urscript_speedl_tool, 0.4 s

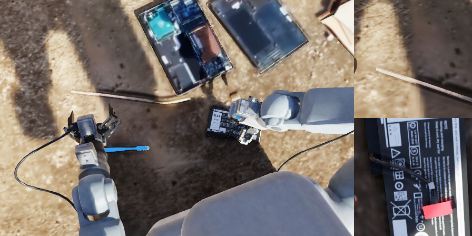R 203 1389 210, -18 98 5, 24 0 97, 101. L -239 1210 226, -17 56 81, 98 -2 21, 101. Camera 1452, 0 99 16, 100 0 0

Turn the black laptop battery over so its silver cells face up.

speedl(in_tool([-0.006, -0.008, 0.025, 0.02, -0.04, -0.02]), a=5) # right
rq_move(0) # right
speedl(in_tool([0.000, 0.000, 0.000, 0.00, 0.00, 0.00]), a=5) # left
rq_move(0) # left
